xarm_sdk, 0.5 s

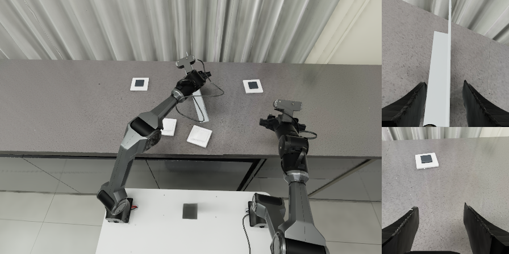R 275 -318 164, 83 -15 -53, -16 -99 4, 50. L 526 -6 106, 73 1 -68, 24 -94 24, 43. Camera -176 -23 785, 54 3 -84, 3 -100 -1
right.set_servo_cartesian([274.8, -317.8, 163.9, 175.9, -57.8, -5.7])
right.set_gripper_position(434)
left.set_servo_cartesian([525.6, -6.4, 105.6, 160.8, -44.0, 27.8])
left.set_gripper_position(374)

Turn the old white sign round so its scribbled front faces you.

right.set_gripper_position(437)
left.set_servo_cartesian([533.3, -7.8, 106.0, 159.0, -44.5, 29.3])
left.set_gripper_position(0)
